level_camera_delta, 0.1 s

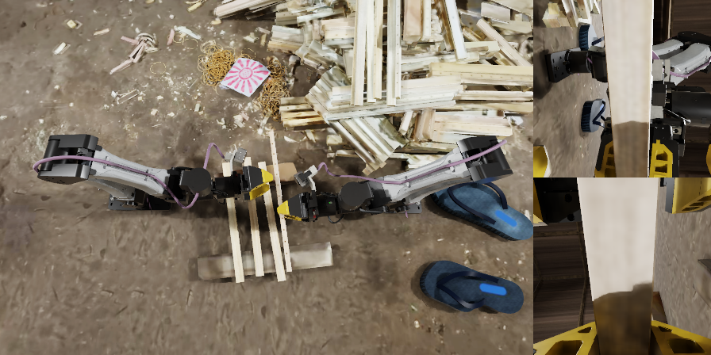R 44 817 151, -99 9 -11, 9 100 1, 23. L 3 818 226, 99 8 13, 8 -100 0, 92. Camera 1031, 0 96 28, 100 0 0

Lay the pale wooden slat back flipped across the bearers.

R497485497500498509489 L515490499500500495501
